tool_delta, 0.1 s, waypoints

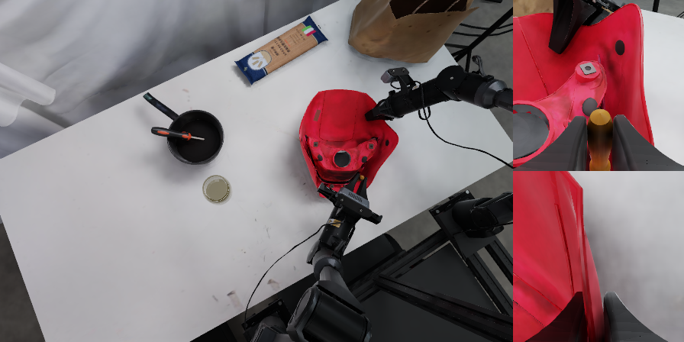R 321 825 321, -53 85 -1, 79 49 35, 8. L 260 782 128, 49 28 83, 86 -2 -51, 14. Camera 896, 0 98 19, 100 0 0

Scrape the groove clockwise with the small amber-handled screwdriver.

R500500500501501501492 L499491495502495492486
